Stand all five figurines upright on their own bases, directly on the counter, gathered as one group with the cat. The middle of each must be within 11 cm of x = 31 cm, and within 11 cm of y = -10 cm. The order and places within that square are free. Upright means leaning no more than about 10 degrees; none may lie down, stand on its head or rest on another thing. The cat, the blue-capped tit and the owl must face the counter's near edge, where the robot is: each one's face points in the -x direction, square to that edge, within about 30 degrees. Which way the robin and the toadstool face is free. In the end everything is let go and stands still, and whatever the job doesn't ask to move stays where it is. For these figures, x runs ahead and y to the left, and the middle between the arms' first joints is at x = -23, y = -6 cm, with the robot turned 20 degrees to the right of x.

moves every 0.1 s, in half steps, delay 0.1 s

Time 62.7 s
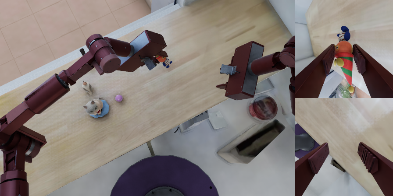C580 R568741313469595508526500597054e638735265 L517746334561577516428563471032e405703259

L423494527555536522490
L423494527555538526490
L425492528555536528490
L425492528552536530490
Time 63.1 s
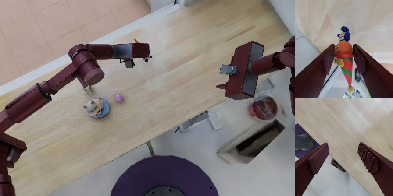C580 R568741313469595508526500597054e638735265 L500745339555577533416551521032e392702254

L425494528550536533490
L425494528549534535490
L440506522540528530490
L451522517529520524490
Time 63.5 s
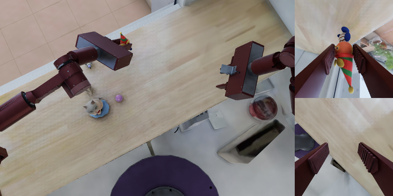C580 R568741313469595508526500597054e638735265 L485744345547574548419514557032e381699249

L475532508514510512490
L494538501e488476502
L500522498e489470506
L496502501
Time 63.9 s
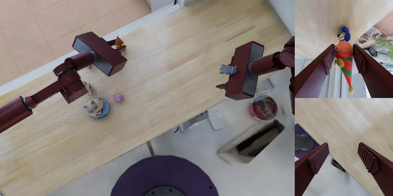C580 R568741313469595508526500597054e638735265 L481751346544573552423502563031e378697247

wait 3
L498502500
L500504500
L500504500e495474509
L500504500e492466511
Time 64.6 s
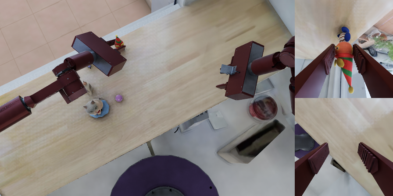C580 R568741313469595508526500597054e638735265 L481752346544573552423502563031e377696247

L497500504
L500504502
L500506500
L500504500e497472510
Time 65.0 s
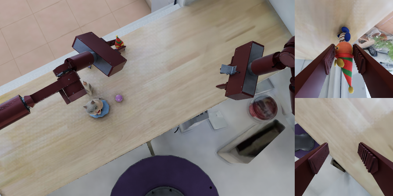C580 R568741313469595508526500597054e638735265 L481752347544573552423501564031e376692249

Le494464511
L498500502
hold
L500504500
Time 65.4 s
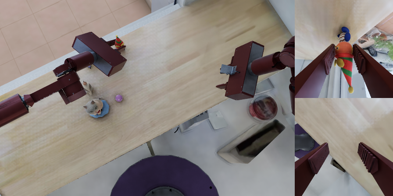C580 R568741313469595508526500597054e638735265 L480753347544573553423501563031e376688250

L500506500e499480508
L500500500
L500500500
hold
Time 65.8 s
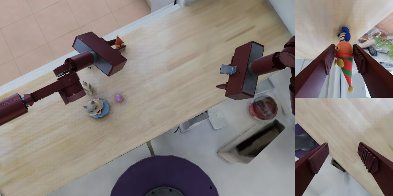C580 R568741313469595508526500597054e638735265 L481753347545572553423501563031e376685251

hold
L500502500500500500524
L500502500500500500524
L500500500500500500508
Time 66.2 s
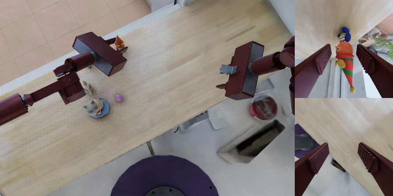C580 R568741313469595508526500597054e638735265 L481753347545572553423501563051e375685251

hold
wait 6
L488480486
L478462473
L460442456496500501500
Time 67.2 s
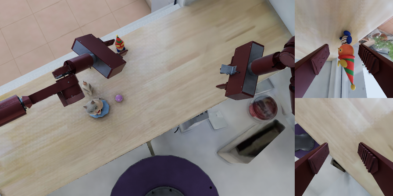C580 R568741313469595508526500597054e638735265 L479752344544573552423501564054e373684249

L444428441493500503500
L431434431486500512500e449426464
L422446422479500519500e458420470
L420444424479500519500
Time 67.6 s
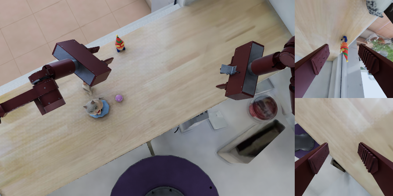C580 R568741313469595508526500597054e638735265 L467738331540580545423502564054e363673242

L422448424479500519500
L433456434482500516500
L444460443484500514500
L463472462489500508500
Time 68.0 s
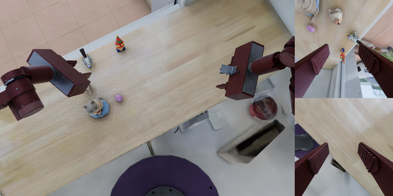C580 R568741313469595508526500597054e638735265 L451729315528591532423502563054e357662236

L479484481493500505500e495504493
L491492493e498512498
hold
hold
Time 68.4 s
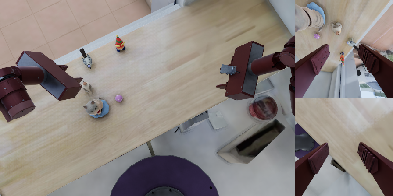C580 R568741313469595508526500597054e638735265 L446725311525593528422502563054e356661234

hold
hold
hold
hold
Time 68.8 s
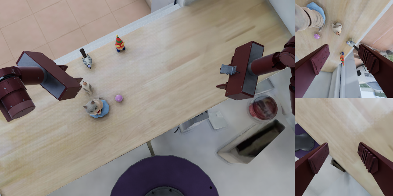C580 R568741313469595508526500597054e638735265 L446725310525593528422502563055e356661234

hold
hold
hold
hold
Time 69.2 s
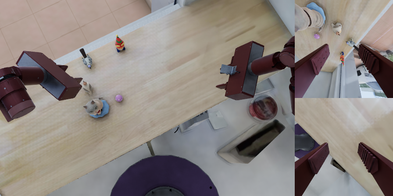C580 R568741313469595508526500597054e638735265 L446725310525593528422502563055e356661234

hold
hold
hold
hold
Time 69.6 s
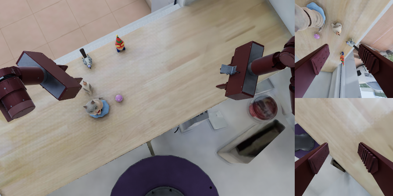C580 R568741313469595508526500597054e638735265 L446725310525593528422502563055e356661234

done
